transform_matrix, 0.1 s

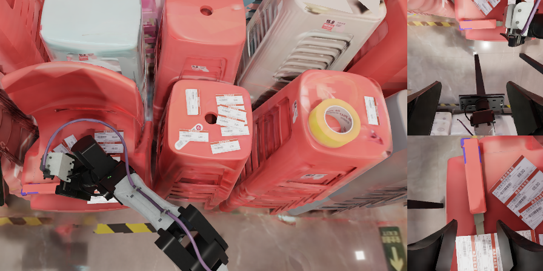R 339 183 79, 4 77 -63, 100 -8 -3, 54. L 275 288 346, 45 -2 -89, -1 -100 2, 87. Camera 141 -26 975, 35 -18 -92, -7 -98 17
right matrix: 0.080 0.996 0.044 0.339 0.629 -0.084 0.773 0.183 0.773 -0.034 -0.633 0.079; gripper: 0.054
left matrix: 0.891 -0.010 0.453 0.275 0.001 -1.000 -0.025 0.288 0.453 0.023 -0.891 0.346; gripper: 0.087

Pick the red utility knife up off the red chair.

right matrix: 0.019 1.000 0.004 0.339 0.602 -0.015 0.798 0.201 0.798 -0.013 -0.603 0.078
